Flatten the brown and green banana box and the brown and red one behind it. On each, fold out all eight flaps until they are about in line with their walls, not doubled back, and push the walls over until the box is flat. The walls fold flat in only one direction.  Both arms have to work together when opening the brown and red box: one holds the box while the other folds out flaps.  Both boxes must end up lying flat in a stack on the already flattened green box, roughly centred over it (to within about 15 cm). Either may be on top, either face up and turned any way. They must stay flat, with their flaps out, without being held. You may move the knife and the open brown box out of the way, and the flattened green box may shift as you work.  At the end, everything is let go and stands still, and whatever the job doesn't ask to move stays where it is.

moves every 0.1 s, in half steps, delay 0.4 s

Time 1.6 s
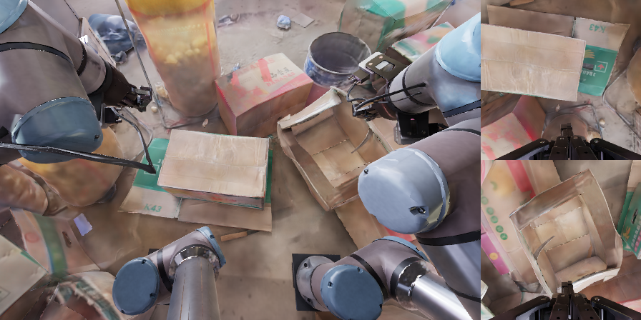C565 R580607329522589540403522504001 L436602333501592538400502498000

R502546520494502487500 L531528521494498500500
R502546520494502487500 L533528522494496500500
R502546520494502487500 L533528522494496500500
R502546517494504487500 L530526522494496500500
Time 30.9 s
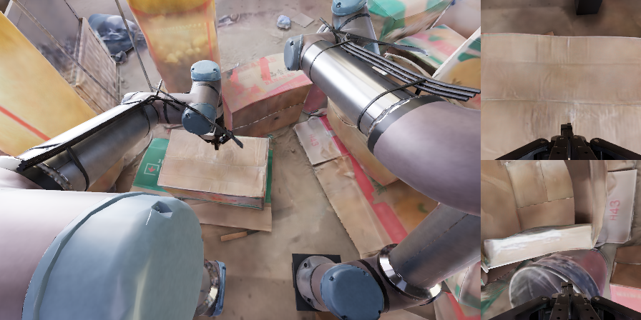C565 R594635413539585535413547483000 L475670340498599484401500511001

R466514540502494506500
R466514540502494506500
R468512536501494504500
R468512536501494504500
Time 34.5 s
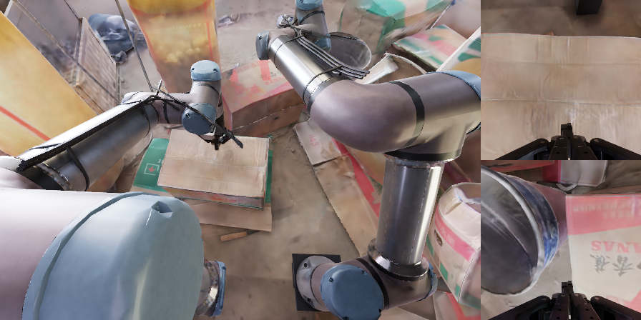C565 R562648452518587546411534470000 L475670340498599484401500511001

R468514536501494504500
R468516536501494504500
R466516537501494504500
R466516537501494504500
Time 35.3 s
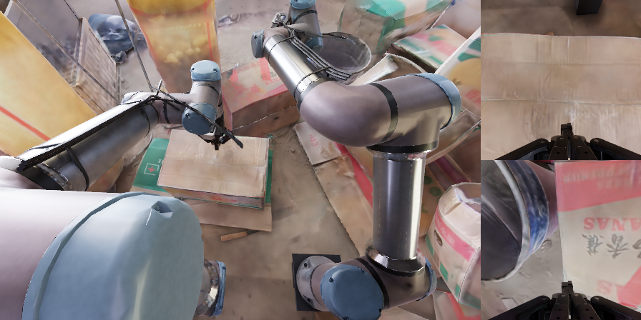C565 R555652460513587548411531467000 L475670340498599484401500511001

R469514535501496504500
R468516536501496504500
R466516537502494506500
R465516539502494506500
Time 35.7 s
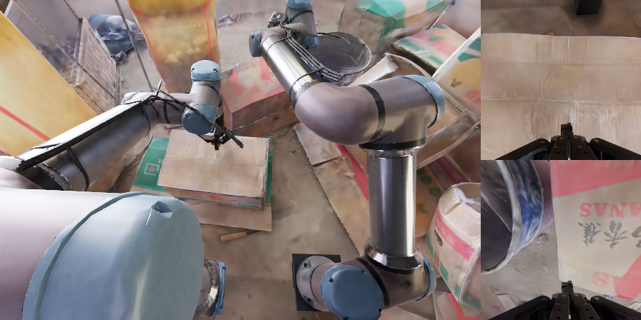C565 R551653465510587549411530466000 L475670340498599484401500511001

R465516539502494506500
R466516537501494504500
R468516533501494504500
R470514532501494504500
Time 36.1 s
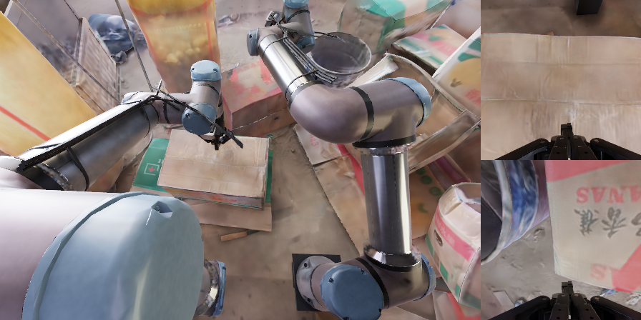C565 R548654469507586550411528464000 L475670340498599484401500511001

R473514529
R474514528
R477512525503496503500
R477512523
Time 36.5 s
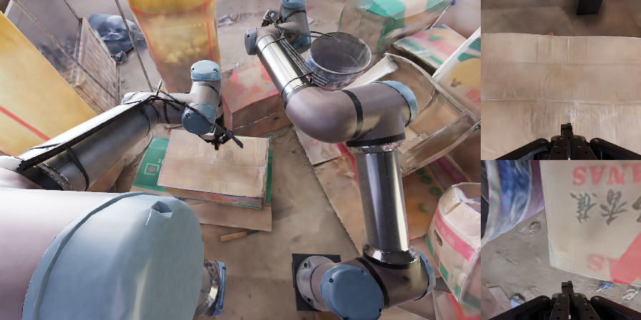C565 R544656473505586551411527463000 L475670340498599484401500511001

R479510521
R480510520
R482510516500496503500
R483508514
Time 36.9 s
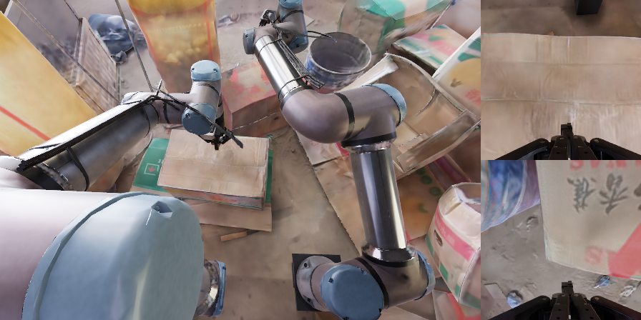C565 R542657476503586552412526461000 L475670340498599484401500511001

R485508513
R486508512
R488508511
R488508511
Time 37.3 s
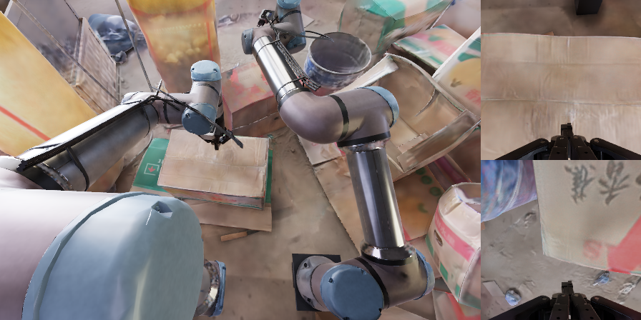C565 R540658479502585552412526461000 L475670340498599484401500511001

R488508511
R489506509501498502500
R491506508
R491506508
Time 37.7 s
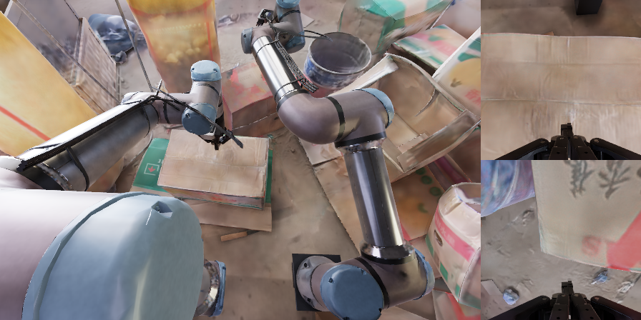C565 R539658480501585552412525460000 L475670340498599484401500511001

R491506508
R491504508
R491506508
R490506506
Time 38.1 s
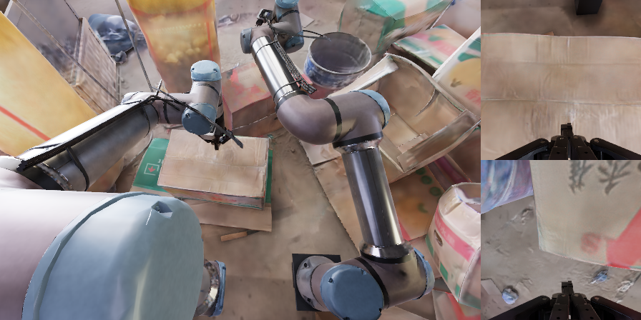C565 R538659481501585552412525460000 L475670340498599484401500511001

R491506505500498503500
R491506505
R491506505
R494506505
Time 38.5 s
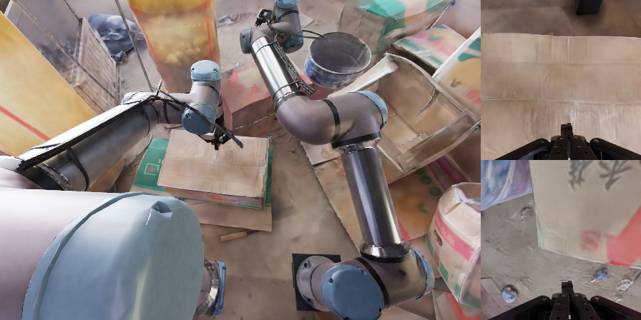C565 R537659482500585553412525460000 L475670340498599484401500511001

R495504504
R497504503
R497504503
R498504501
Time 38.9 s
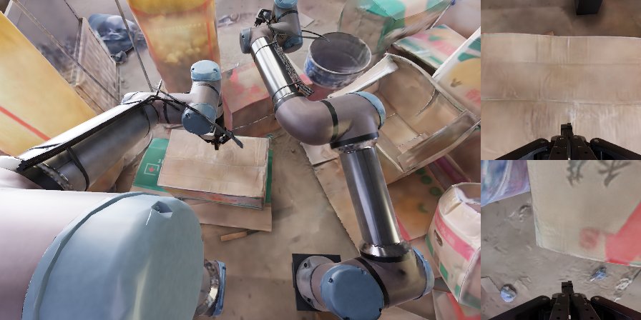C565 R536659482499585553412524459000 L475670340498599484401500511001

R498504501
hold
hold
hold
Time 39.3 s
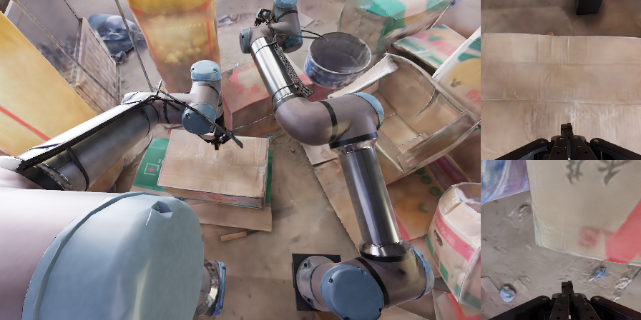C565 R536659483499585553412524459000 L475670340498599484401500511001

hold
hold
R500510503
R500522506
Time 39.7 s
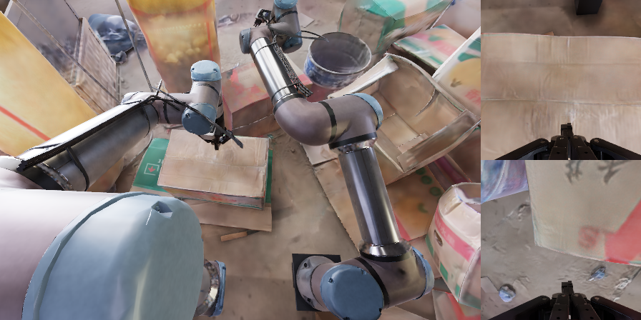C565 R536660483499585552412524459000 L475670340498599484401500511001

R501534507
R501540510
R502544511
R502542511
R503542513
R503544513
R503544513
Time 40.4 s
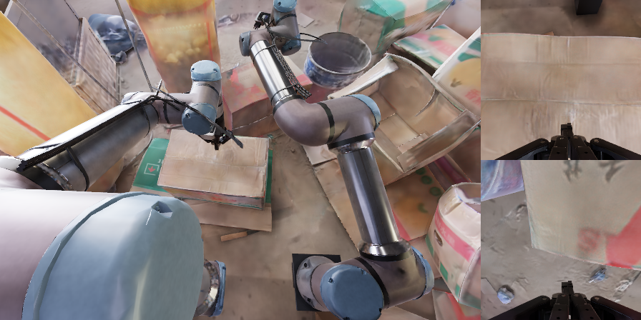C565 R535664484499585552412524459000 L475670340498599484401500511001

R503546513
R502546511
R502544511
R506540500
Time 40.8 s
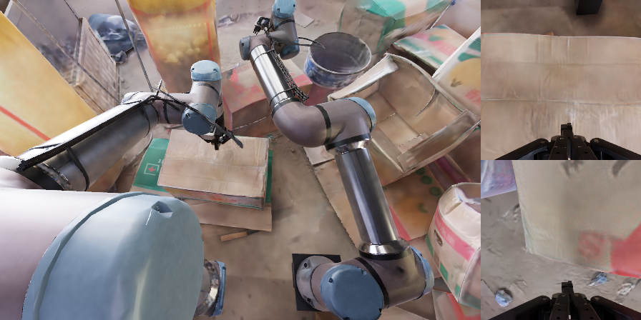C565 R536670485499585552412524459000 L475670340498599484401500511001

R512534489
R515528484
R521516476
R527502473
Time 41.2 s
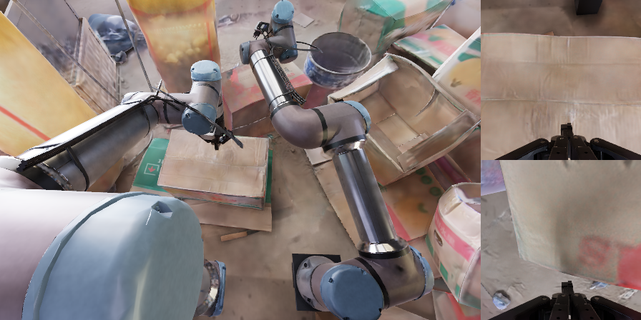C565 R536675486499585552412524459000 L475670340498599484401500511001

R529500472
R532496470
R535498467
R532500467
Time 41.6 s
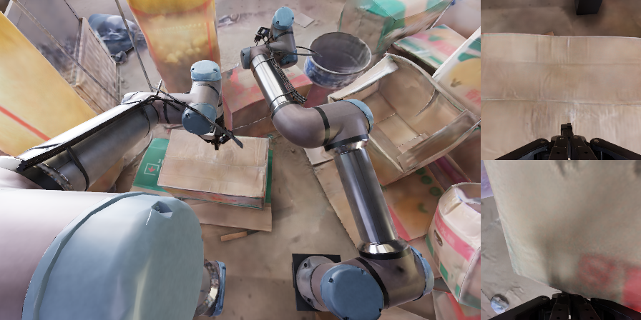C565 R538679484499585552412524459000 L475670340498599484401500511001

R532500464
R532502464
R534506463
R537512460
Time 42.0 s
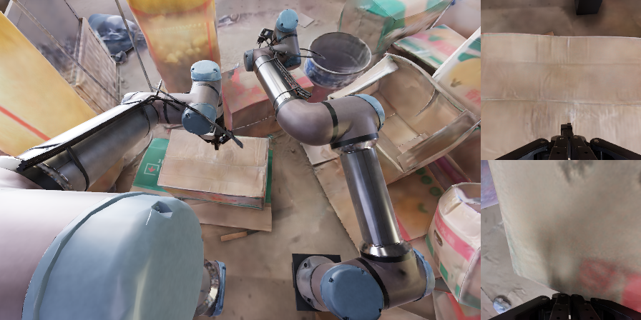C565 R541678481499585553412524459000 L475670340498599484401500511001

R538518456
R536524456
R537528449
R539532442
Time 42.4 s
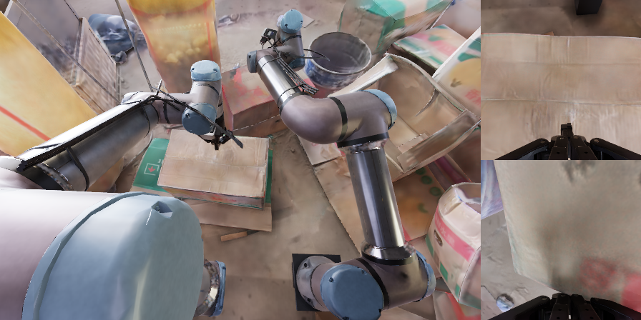C565 R544675478498584554412524459000 L475670340498599484401500511001

R539536439
R535530446
R529522451
R523514456
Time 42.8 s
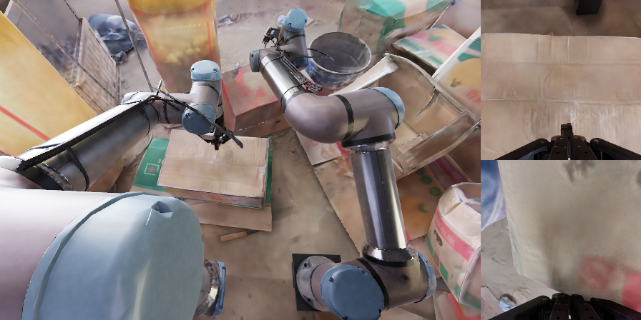C565 R546673476498584554412524459000 L475670340498599484401500511001

R518506460
R515498466
R514492474
R511486482
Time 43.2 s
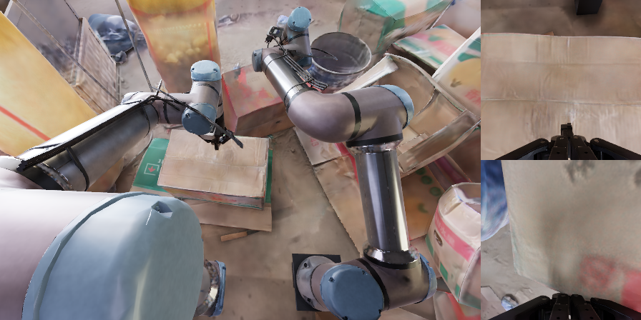C565 R549671474498584554412524459000 L475670340498599484401500511001

R508484488
R509478486
R510470484
R511460482
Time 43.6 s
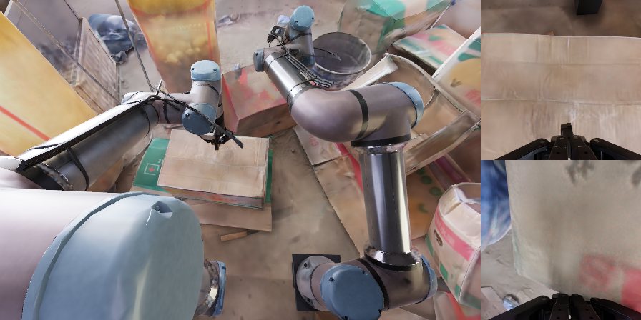C565 R550669471498584554412524459000 L475670340498599484401500511001

R511454479498502501500
R510450478
R511450477497502503500
R511450477
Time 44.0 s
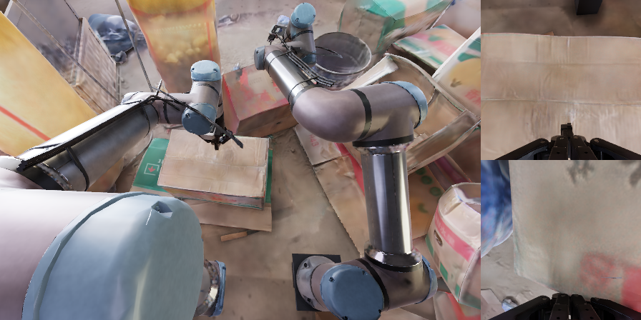C565 R551667469499585552412524459000 L475670340498599484401500511001

R512458471497504503500
R515464466497504503500
R515470460497506503500
R516474457497506503500
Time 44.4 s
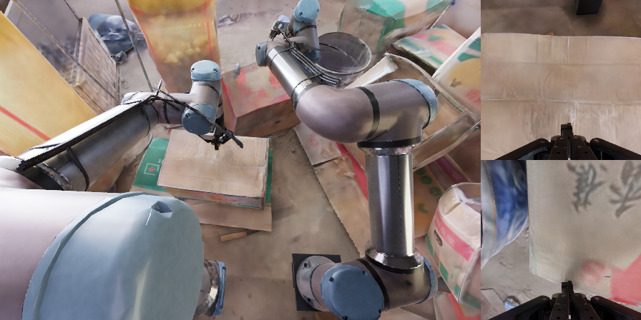C565 R552662467498586552412523459000 L475670340498599484401500511001

R517476456495506504500
R517476456495506504500
R519478454495506504500
R515480460497506503500
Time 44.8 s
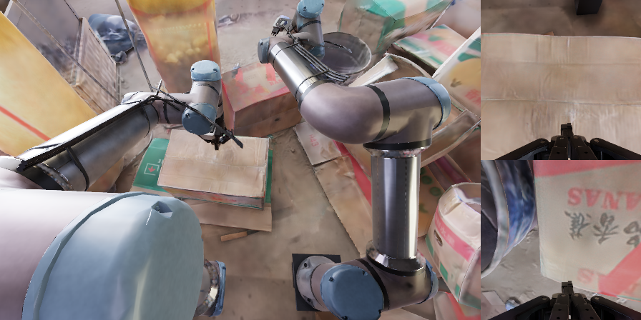C565 R553658463498586550411522460000 L475670340498599484401500511001

R515480460497506503500
R516480457497504503500
R516480457497504503500
R517480456495504504500
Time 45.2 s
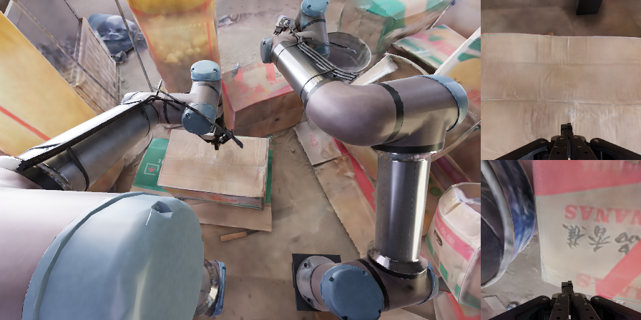C565 R555656458498587549410519462000 L475670340498599484401500511001

R517478456495506504500
R517478453495506504500
R517480453495506504500
R516482457497506503500
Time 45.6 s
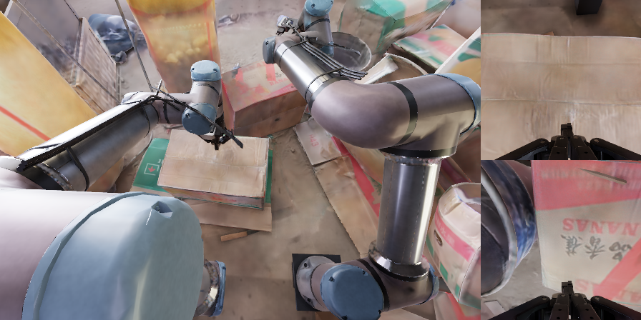C565 R556654453498588547409518463000 L475670340498599484401500511001

R515482460497506503500
R517482459497506503500
R516480457497506503500
R517480456495504504500
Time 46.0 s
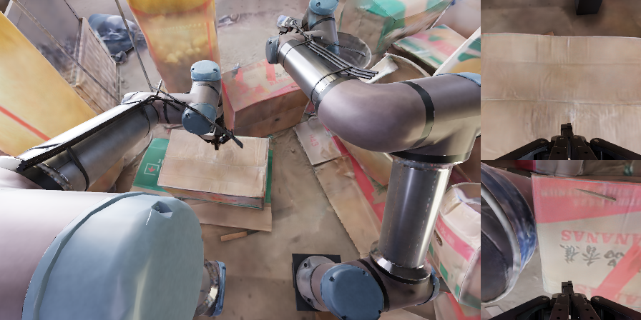C565 R558652448498589546408516465000 L475670340498599484401500511001

R517480453495504504500
R517480453495504504500
R517480453495506504500
R514482458497506503500
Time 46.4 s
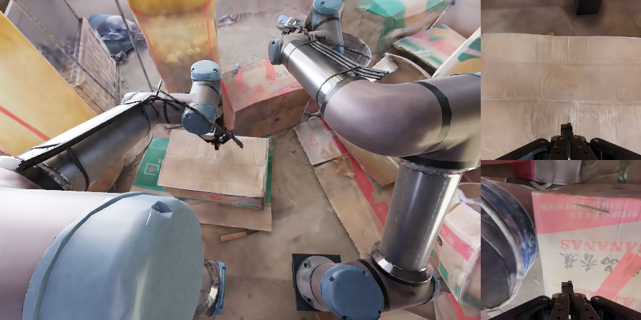C565 R560650443498590544407514467000 L475670340498599484401500511001

R514482458497506503500
R516482457497506503500
R517480456497506503500
R517480456495506504500
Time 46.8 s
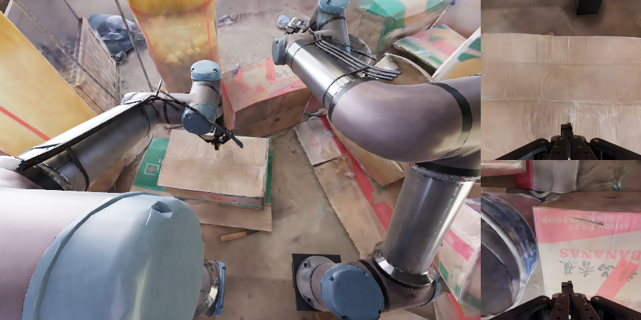C565 R562648438497590543406512468000 L475670340498599484401500511001

R517480453495506504500
R517480453495504504500
R517480453494504502500
R514482458496504501500
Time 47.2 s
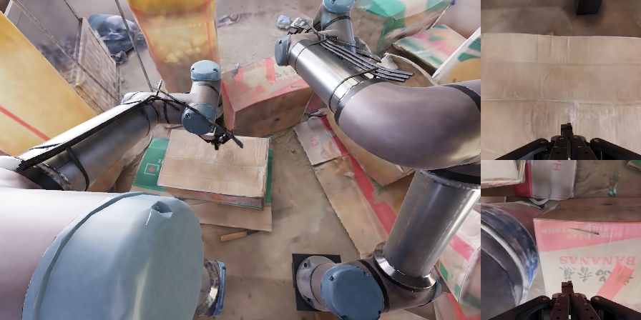C565 R563647433497591541405511470000 L475670340498599484401500511001

R514482458497504503500
R516482457497506503500
R517482456497506503500
R519482454495506504500
